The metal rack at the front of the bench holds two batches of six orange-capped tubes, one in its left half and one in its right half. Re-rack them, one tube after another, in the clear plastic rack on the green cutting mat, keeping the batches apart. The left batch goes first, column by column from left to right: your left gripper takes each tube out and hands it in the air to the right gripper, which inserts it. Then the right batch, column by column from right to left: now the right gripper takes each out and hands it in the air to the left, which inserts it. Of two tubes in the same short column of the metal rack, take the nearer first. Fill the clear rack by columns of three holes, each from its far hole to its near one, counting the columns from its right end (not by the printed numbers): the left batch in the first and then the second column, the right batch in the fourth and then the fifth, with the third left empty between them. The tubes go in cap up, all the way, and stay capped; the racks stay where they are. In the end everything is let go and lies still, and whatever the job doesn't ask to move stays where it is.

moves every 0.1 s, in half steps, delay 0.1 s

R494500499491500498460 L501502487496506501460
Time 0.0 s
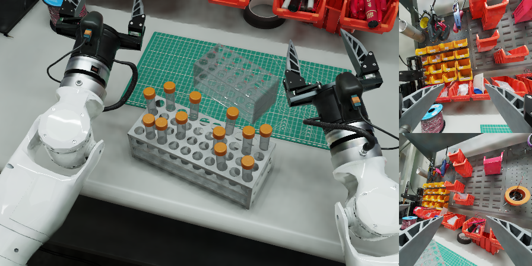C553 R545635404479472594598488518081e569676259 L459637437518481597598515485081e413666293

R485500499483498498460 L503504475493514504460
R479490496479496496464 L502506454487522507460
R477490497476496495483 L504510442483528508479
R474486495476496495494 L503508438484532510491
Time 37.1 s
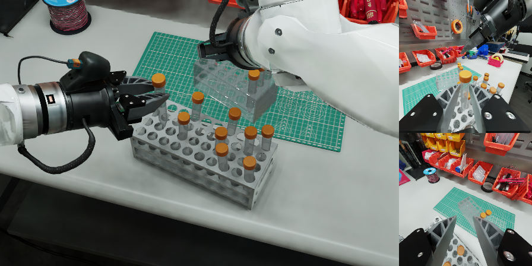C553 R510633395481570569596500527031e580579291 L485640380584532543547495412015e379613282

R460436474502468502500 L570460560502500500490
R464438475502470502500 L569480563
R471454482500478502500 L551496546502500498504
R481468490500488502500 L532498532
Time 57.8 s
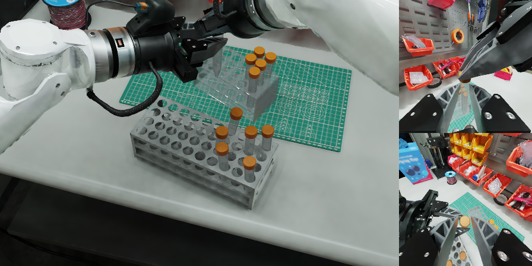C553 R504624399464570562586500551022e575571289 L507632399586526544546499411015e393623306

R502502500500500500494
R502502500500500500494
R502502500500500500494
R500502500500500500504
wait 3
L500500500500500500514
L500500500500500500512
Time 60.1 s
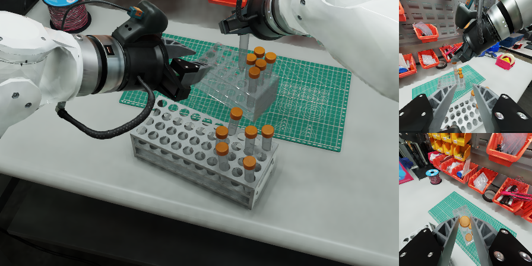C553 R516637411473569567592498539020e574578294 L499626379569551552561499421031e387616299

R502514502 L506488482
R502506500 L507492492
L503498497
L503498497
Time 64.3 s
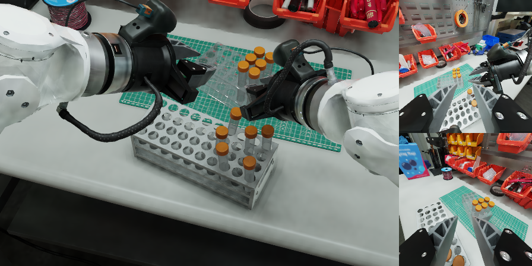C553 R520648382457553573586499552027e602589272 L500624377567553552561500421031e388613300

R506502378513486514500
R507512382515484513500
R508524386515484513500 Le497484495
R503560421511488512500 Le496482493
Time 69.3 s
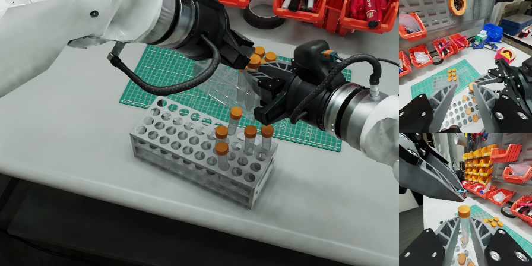C553 R515631383438531572576503565015e609598266 L513619381558569544561500421031e404593315

R498500521 Le502472491
R497500507 L499498504
hold
hold
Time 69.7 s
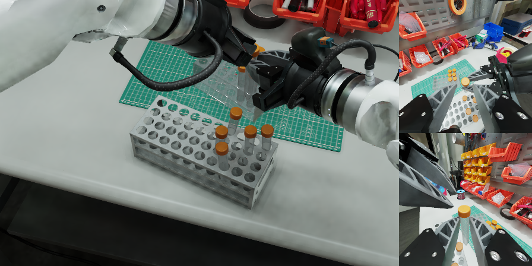C553 R515631385438531572576503565015e607597270 L513619382557569544561500421031e405590314

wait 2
L507508505
L515516511
L517524513
L515524511e513482501
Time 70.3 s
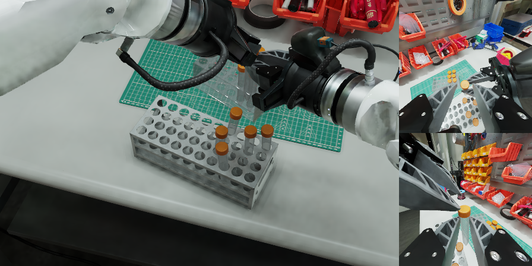C553 R515631385438531572576504565015e607597270 L516621383557569544561500421031e406590315

L512520508e509474496
L504512509
L501506506
L501504504
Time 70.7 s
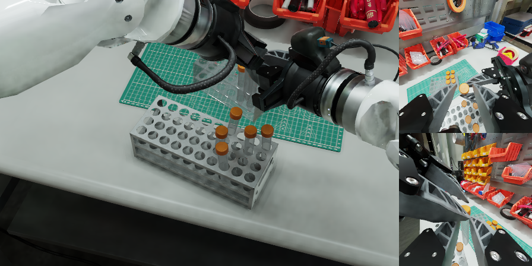C553 R515631385438531572576504565015e607597270 L517623385557569544561500421031e408587315

L500504502500500502483e503484493
L500504500500500502483e501484494
L498500500500500500490
L502500498500500500494
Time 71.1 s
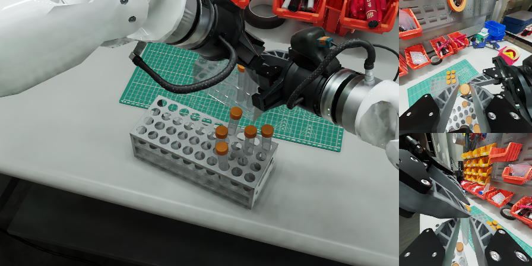C553 R515631385438531572576504565015e607597270 L517624385557569544561500421020e408586314

L502500498500500500494
L502500500500502500494
L502500500500502500504
hold
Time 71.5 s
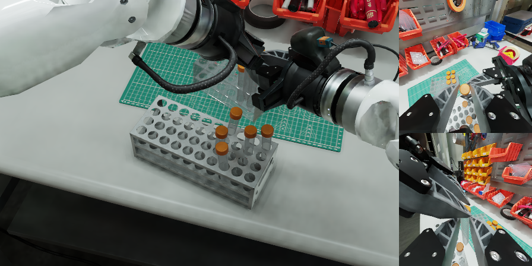C553 R515631385438531572576504565015e607597270 L517624385557569544561500421020e408586314

hold
hold
R502500500500500500514
R502500500500500500512
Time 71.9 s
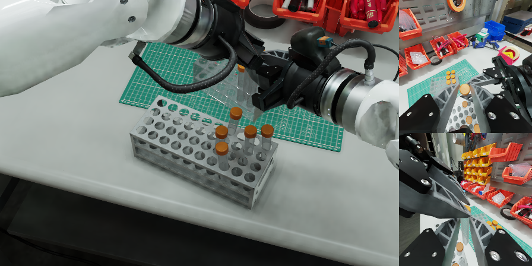C553 R515631385438531572576504565017e607597270 L518624385557569544561500421020e408586314

R500500500500500500509
hold
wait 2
R507500492
R512500487
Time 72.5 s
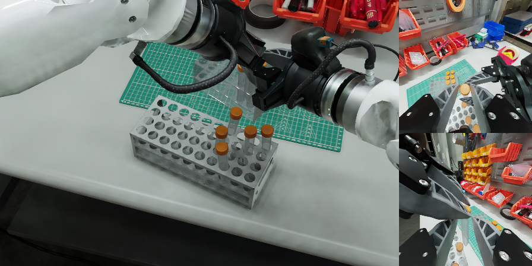C553 R515631385437531571576504565026e607597269 L518624385557569544561500420020e408585314

R527504472 L497500515
R536508459 L498502529e510482500
R545528451500500498500 L500502564e528480508
R546544449501500496500 L496502593
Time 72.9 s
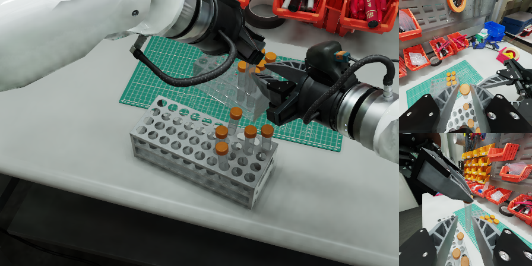C553 R521633378437532571576503565026e611600261 L518624391558569543560500420020e412584316

R543562452 L492502614
R538574457498502498500 L495508618
R526586468497502497500 L495516620
R516590478 L495522620500496500500e591502533
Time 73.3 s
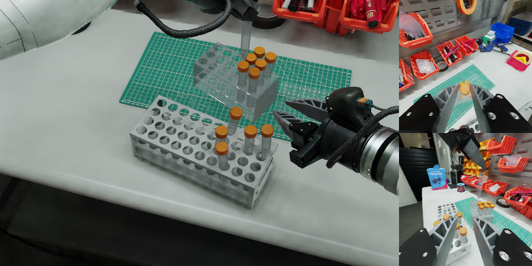C553 R529647370439533572576500565026e614605253 L518624413558569543559501420020e423584322

R506584490 L493554592e569514526
R504576499496500499500 L490582566
R500552502e499522513 L492578530
R498534502e500520508 L498556509
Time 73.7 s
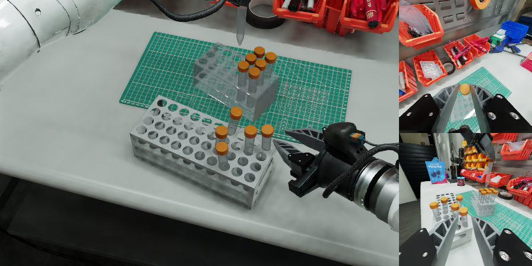C553 R529659368439534571576500565026e614608253 L517634427557569545561501421020e433587326

R500514502 L500522502
R503504503 L500510498
R501498504
hold
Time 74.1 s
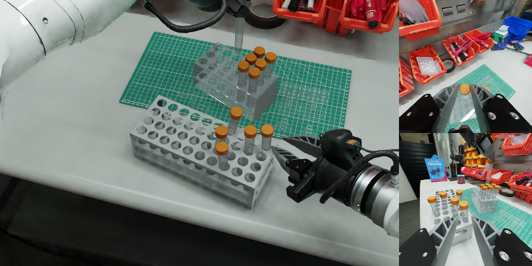C553 R529663369439535571576501565026e614610254 L517639427557569544561501421020e433589327

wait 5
R498502502 L500508500502500502500
R495506505 L500516502
R492510510 L502532500
R490512512 L500542500
R488510513 L500556498
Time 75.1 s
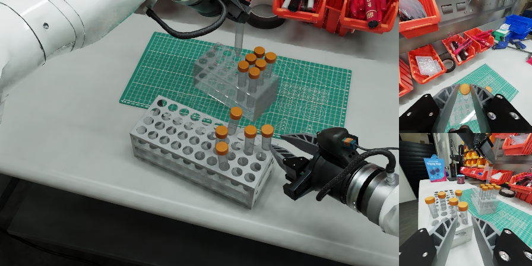C553 R528664371439534571576500565026e613610257 L517643428557569545561502421020e432591328

R486510513 L500562498
R486508513 L499562496
R486508513 L499556496
R490506512 L500542498
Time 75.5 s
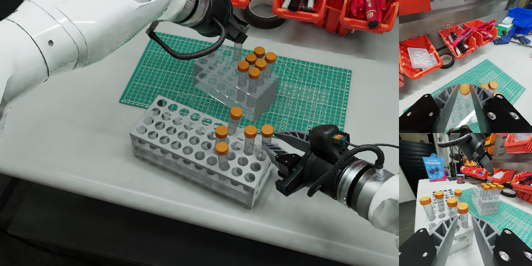C553 R525666373439534571576500565026e612610260 L517654428557569545561502421020e432595328

R492504508 L500532498
R495502505 L500518500
L500510498
R500500502500500500483 L500504500502500500514
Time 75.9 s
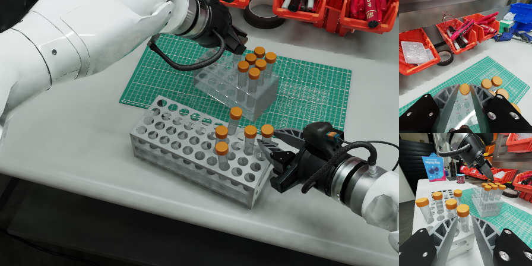C553 R524666374439535571576500565026e612610263 L517658428557569545561502421020e431597329

R500500500500500500483 L500504500502500500506
R500500500500500500490
R500500500500500500494
R500500500500500500494
